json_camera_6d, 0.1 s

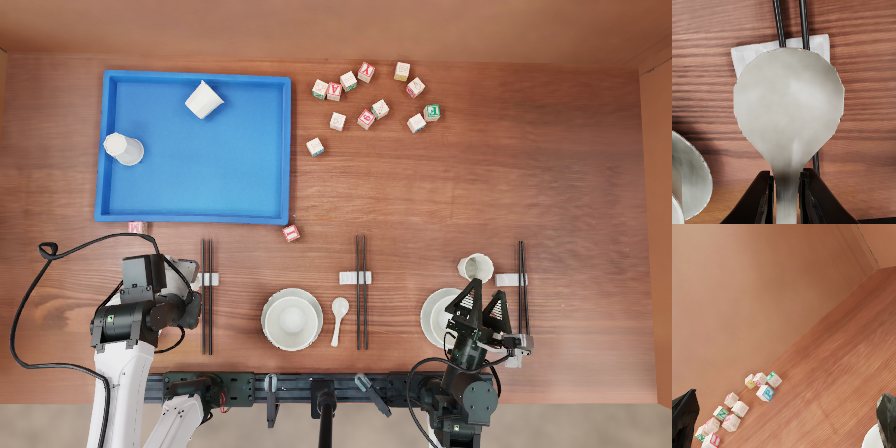R 284 127 739, 35 -94 8, 71 31 63, 91. L -308 163 821, -3 8 100, 99 13 2, 13. Camera 940, 3 -8 -100
{"right": {"position": [0.284, 0.127, 0.739], "rotation": [0.614, 0.163, -0.772, 0.710, 0.314, 0.630], "gripper": 0.091}, "left": {"position": [-0.308, 0.163, 0.821], "rotation": [0.132, -0.988, 0.079, 0.991, 0.134, 0.017], "gripper": 0.013}}

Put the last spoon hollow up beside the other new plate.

{"right": {"position": [0.285, 0.127, 0.739], "rotation": [0.613, 0.165, -0.772, 0.710, 0.314, 0.631], "gripper": 0.091}, "left": {"position": [-0.322, 0.199, 0.832], "rotation": [0.090, -0.990, 0.112, 0.996, 0.091, 0.010], "gripper": 0.000}}
